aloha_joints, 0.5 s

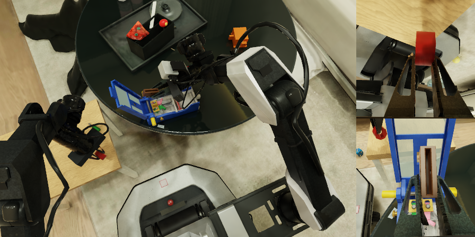R joints 12 143 -90 -2 64 -49, 461 -81 144, 8 94 -34, 100 -8 -1, 14. L joints -22 152 -122 70 -15 -52, 364 144 63, -28 -16 -95, 53 -85 -1, 18. Camera 157 -33 742, 31 -13 -94, -39 -92 0
[-0.392, 2.655, -2.125, 1.224, -0.262, -0.905, 0.18, 0.211, 2.501, -1.578, -0.031, 1.110, -0.852, 0.14]

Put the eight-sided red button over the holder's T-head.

[-0.375, 2.692, -2.111, 1.183, -0.284, -0.875, 0.04, 0.211, 2.501, -1.578, -0.031, 1.110, -0.852, 0.00]
